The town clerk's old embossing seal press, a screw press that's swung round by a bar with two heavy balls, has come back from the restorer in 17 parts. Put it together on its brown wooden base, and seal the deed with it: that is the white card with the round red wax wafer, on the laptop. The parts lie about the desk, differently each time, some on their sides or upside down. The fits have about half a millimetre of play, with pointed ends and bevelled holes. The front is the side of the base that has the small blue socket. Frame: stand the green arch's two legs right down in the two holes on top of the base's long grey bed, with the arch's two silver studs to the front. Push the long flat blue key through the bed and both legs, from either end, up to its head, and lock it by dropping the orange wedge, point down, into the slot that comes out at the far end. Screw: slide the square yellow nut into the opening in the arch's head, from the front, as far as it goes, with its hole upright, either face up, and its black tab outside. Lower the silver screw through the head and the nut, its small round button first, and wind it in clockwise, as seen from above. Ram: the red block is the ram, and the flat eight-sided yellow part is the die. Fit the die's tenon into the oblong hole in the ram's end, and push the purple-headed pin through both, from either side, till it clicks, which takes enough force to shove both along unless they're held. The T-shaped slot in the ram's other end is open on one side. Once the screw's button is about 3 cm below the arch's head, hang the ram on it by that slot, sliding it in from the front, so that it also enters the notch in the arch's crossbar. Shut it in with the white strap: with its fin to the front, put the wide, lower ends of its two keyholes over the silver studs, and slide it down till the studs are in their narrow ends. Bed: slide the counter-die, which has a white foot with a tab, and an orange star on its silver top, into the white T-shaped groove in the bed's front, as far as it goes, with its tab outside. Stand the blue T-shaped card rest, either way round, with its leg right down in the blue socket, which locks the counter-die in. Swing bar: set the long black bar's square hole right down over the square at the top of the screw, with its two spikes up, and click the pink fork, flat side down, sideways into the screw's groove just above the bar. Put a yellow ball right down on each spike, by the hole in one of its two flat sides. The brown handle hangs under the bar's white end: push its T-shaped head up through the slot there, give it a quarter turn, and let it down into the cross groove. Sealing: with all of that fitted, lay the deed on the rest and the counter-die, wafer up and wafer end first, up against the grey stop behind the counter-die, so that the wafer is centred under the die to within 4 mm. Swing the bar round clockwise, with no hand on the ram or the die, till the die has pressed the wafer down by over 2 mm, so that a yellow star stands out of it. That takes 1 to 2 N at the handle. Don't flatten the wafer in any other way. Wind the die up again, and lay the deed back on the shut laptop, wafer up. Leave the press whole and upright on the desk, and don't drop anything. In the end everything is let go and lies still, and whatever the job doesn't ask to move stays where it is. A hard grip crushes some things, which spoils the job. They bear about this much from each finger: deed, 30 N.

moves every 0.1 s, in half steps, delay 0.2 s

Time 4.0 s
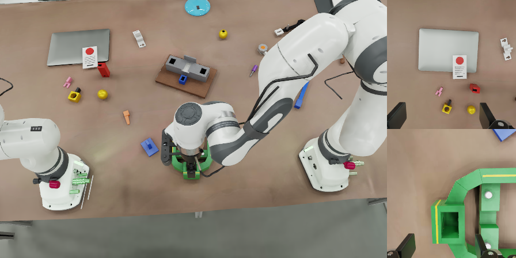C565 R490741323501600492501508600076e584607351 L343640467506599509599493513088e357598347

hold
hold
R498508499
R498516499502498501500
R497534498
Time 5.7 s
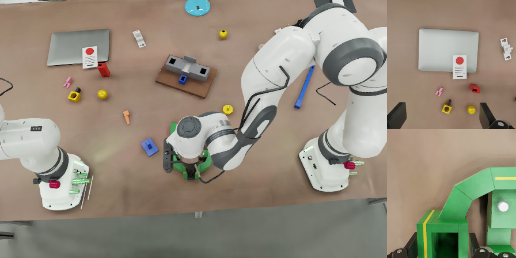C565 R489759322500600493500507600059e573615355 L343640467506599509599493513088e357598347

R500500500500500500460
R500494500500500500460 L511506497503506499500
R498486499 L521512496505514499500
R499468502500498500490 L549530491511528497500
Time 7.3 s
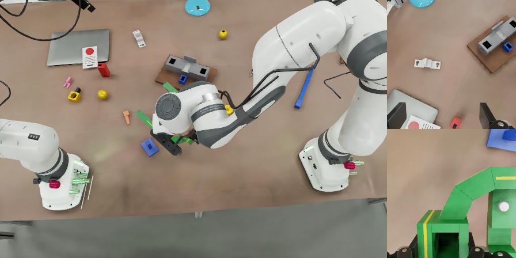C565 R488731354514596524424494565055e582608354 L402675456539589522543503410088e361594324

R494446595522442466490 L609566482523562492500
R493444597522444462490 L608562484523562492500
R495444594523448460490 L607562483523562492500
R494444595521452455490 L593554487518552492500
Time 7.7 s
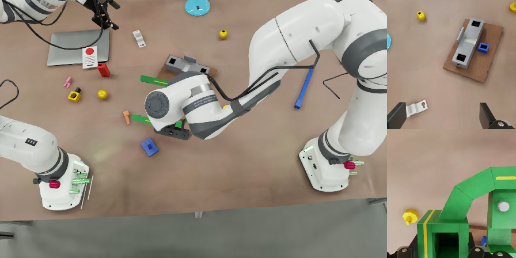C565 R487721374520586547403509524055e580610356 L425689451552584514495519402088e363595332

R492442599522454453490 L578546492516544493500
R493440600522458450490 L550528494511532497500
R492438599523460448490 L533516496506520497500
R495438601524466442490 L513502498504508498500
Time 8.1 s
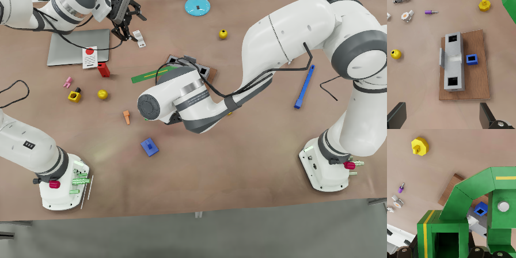C565 R487710395526569568409542493055e577613357 L443701447559581503461532414088e368597342

R492438602525470441490 L504500500
R492438602524478438490
R492436602524482438490
R493438600524488438490
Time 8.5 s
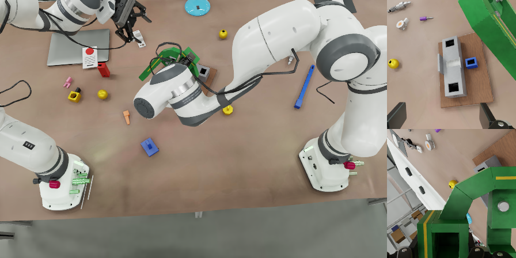C565 R486698416532543584440578483055e571617359 L446702447560580502456534417088e370597344

R492442599522490439490
R494462582519496446490
R493480568517500459490
R495506536512500475490
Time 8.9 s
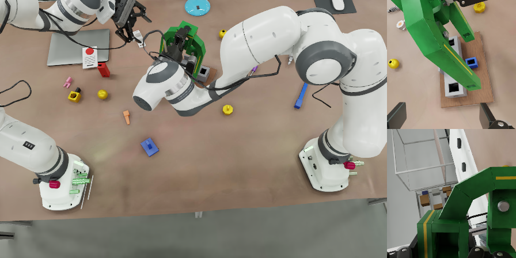C565 R485688437536513592482598493055e565625362 L446702447560580502456534417088e370597344

R497516521508500486490
R500514507502500492490
R500508504
hold
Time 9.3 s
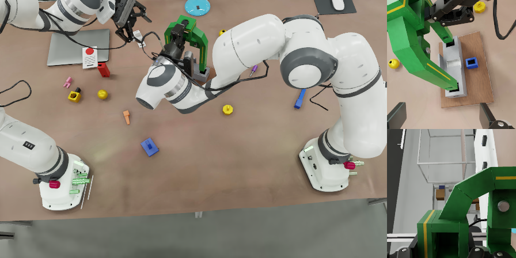C565 R485691445537501593499600499055e560631364 L446702447560580502456534417088e370597344

R498494499
R500490500
R500492500
R502492501
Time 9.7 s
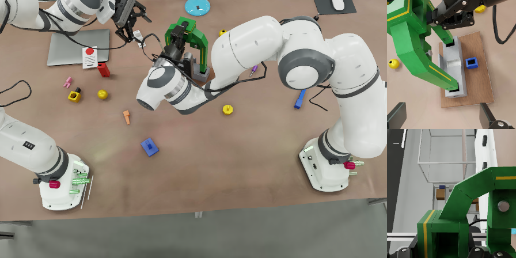C565 R484692445537500593500600499055e560632364 L446702447560580502456534417088e370597344

R502492501
R500494500
R500496500
hold
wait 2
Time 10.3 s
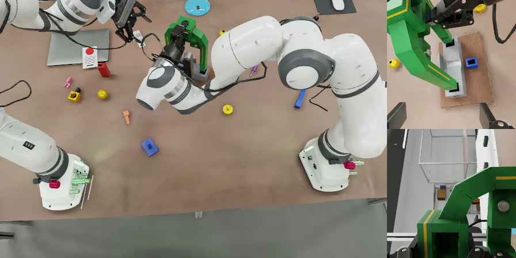C565 R484692445537500593500600500055e560633364 L446702447560580502456534417088e370597344

hold
R500504500
R500508500
R499514502
R499516502
R499514502
R497512501
R497514501
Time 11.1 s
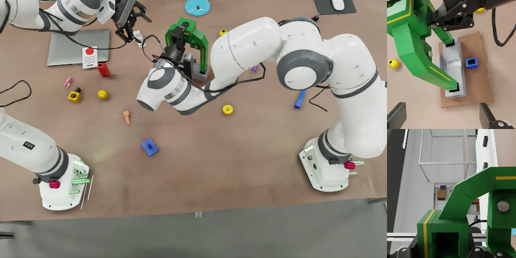C565 R485694445537500593501600500055e559633364 L446702447560580502456534417088e370597344

R497514501
R499516502
R499514502
R499514502
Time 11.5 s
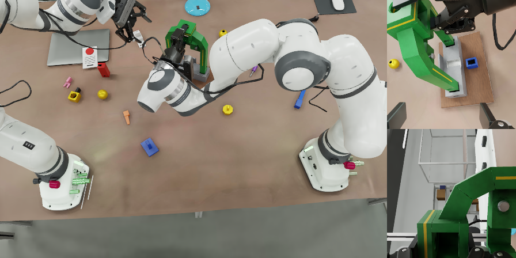C565 R485696445537500593501600500055e558635364 L446702447560580502456534417088e370597344

R500514500
R500516500
R500516500
R500516500
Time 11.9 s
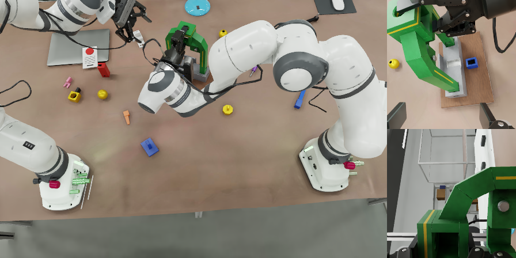C565 R484698445537500593501600500055e558636364 L446702447560580502456534417088e370597344

R500516500
R500516500
R500516500
R500516500
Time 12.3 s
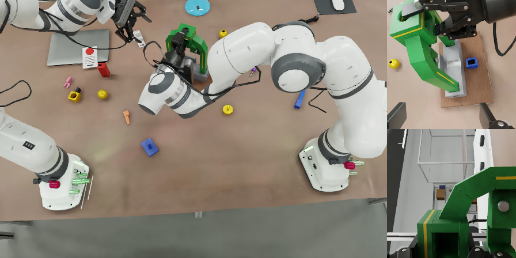C565 R484701445537500593501600500055e557637365 L446702447560580502456534417088e370597344

R500514500
R500516500
R500516500
R500514500
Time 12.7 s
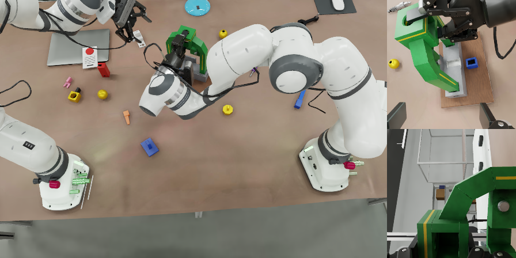C565 R484704445537500593501600500055e556639365 L446702447560580502456534417088e370597344

R500514500
R500516500
R500516500
R500514500
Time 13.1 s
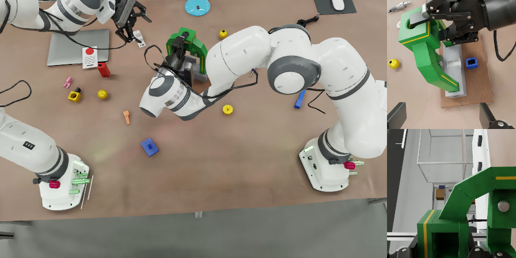C565 R484706445537500593501600500055e555640365 L446702447560580502456534417088e370597344

R500512500
R500508500
R500506500
R500506500
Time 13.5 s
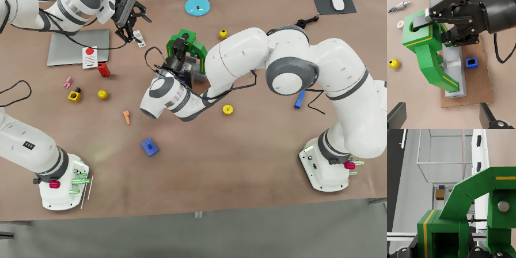C565 R484708445537499593501600500055e555641365 L446702447560580502456534417088e370597344

R500506500
R500506500
R500506500
R500506500
R500506500
R500502500500500500514
R500498500500500500509
R497498494500500500509
R495498488
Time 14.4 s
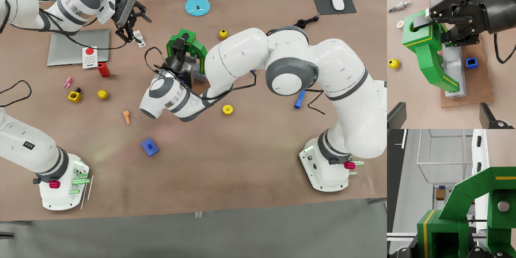C565 R484708445537499593501600501055e555642365 L446702447560580502456534417088e370597344

R489500471
R488500461
R494498450500504504500
R502498448499508509500
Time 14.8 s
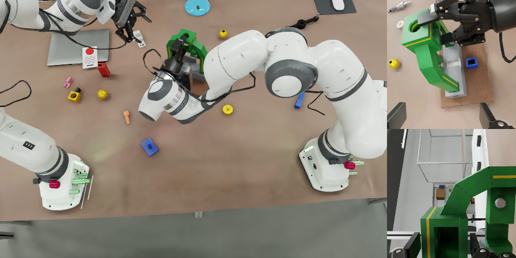C565 R483708442537499593501600501064e554642363 L446702447560580502456534417088e370597344

R535496455496516519500
R564494461496522528500
R603492474497530537474
R622492480499536546474
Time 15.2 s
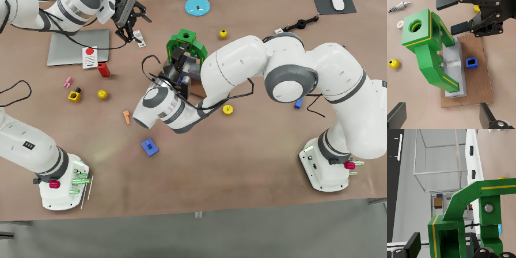C565 R486708432545504589490600500064e554641361 L446702447560580502456534417088e370597344

R632500488502544549478
R631502490502546549487
R625508491505550547500
R623510490510550547500
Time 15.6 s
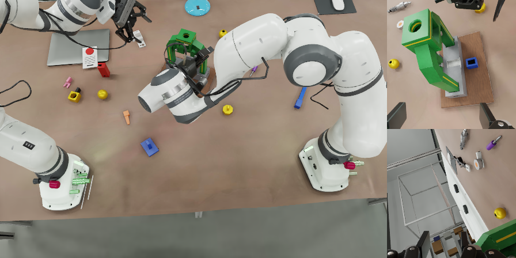C565 R511707428565522573458590509040e563628364 L446702447560580502456534417088e370597344

R614514490514552545500
R613514489516554541500
R605514489518556538500
R601516489519558536500
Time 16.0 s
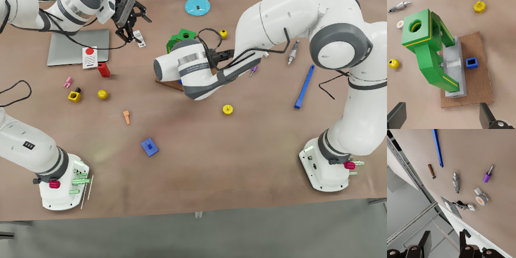C565 R536709427578542547439570538038e577616367 L446702447560580502456534417088e370597344

R598518487519558532500
R595518488520560530500
R589522486522560526500
R585522484523560525500
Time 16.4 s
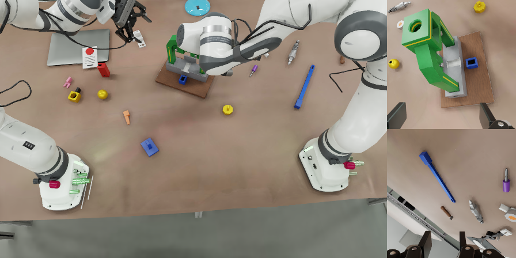C565 R557712425580557519450547573038e590608367 L446702447560580502456534417088e370597344

R581522484524562523500
R578522485523564520500
R576522488522564517500
R571524488523562516500
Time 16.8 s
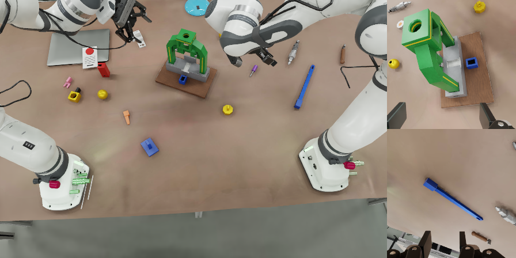C565 R574716423571570494484525596038e601602363 L446702447560580502456534417088e370597344

R568526486523564516500
R566526485523566513500
R564528489519566511500
R559528490520564509500
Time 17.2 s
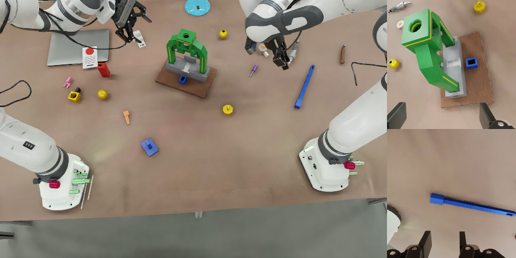C565 R589720422554580475531508595038e610599358 L446702447560580502456534417088e370597344

R556528491519566507500
R554528490519566507500
R551530492517568507500
R548532493518568506500
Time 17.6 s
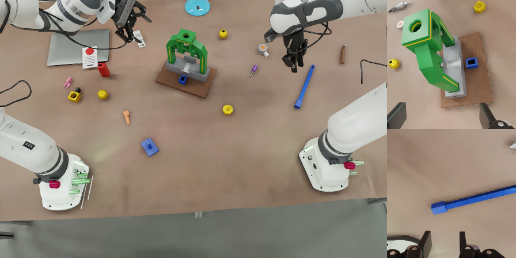C565 R601726421534588465574499568038e617597354 L446702447560580502456534417088e370597344

R546532496514568504500
R542534499514566504500
R541536505511568504500
R538538506512568503500
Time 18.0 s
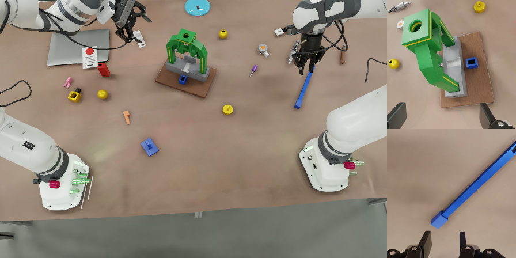C565 R612732421511593464598496521038e621596351 L446702447560580502456534417088e370597344

R531542506510562503500
R526546503508556502500
R516546500506540501500
R511542497504526500500
